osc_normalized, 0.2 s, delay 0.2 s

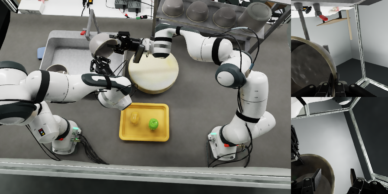R 420 211 433, -16 91 38, 31 -32 90, 60. L 373 307 362, 80 59 11, -60 78 16, 8. Camera -190 7 1220, 35 0 -94, 4 -100 1

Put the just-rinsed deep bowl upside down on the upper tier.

[-0.002, 0.000, -0.001, 0.000, 0.000, 0.000, -0.34, 0.002, -0.007, -0.011, 0.000, 0.000, 0.000, 0.99]
